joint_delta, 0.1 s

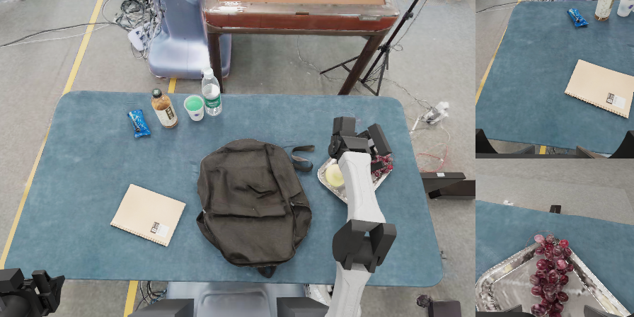R joints -7 145 133 -58 54 63, 519 -432 74, 9 -83 -56, -99 -14 4, 74. L joints 61 63 73 -67 36 49, 175 418 240, 72 9 -69, 6 -100 -7, 50. Camera 206 -7 878, 38 -1 -92, -2 -100 0

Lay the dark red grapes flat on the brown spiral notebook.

R488524539496508501499 L500500500500499500499
